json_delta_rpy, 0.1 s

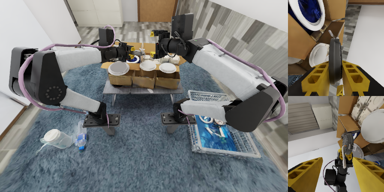R 275 -69 565, 79 53 -31, -34 -4 -94, 70. L 337 41 490, 66 -67 -34, 37 -11 92, 21. Camera -248 -3 799, 61 -3 -79, -3 -100 2

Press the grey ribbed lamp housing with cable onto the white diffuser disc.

{"left": {"position": {"x": -1.1, "y": -2.4, "z": -1.8}, "rotation": {"roll": -1.0, "pitch": 0.6, "yaw": 0.9}, "grip": 0.00}}
